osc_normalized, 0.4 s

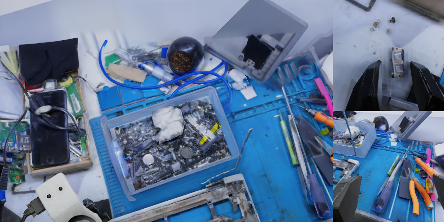R 162 -205 131, 90 29 -32, 30 -95 -2, 80. L 302 229 11, 47 11 -88, 28 -96 2, 31. Camera 171 115 789, 31 -11 -95, -32 -95 0

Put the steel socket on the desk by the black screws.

[0.000, 0.000, 0.000, 0.000, 0.000, 0.000, -1.00, -0.060, -0.006, 0.254, 0.047, -0.159, 0.003, 0.21]
